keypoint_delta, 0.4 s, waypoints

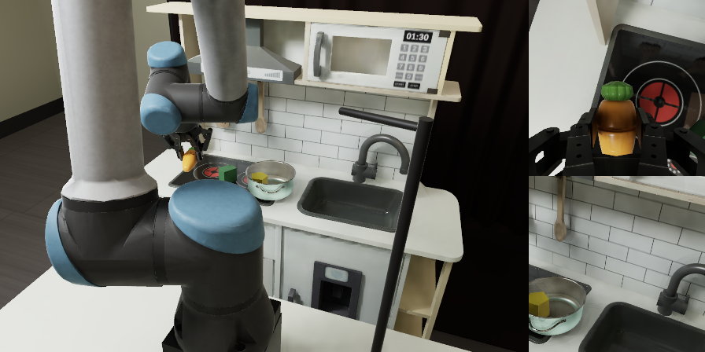R -187 459 921, 3 94 34, 100 0 -9, 35. Camera 520, 0 49 87, 100 -1 0

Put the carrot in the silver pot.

R638448445568500496494500486
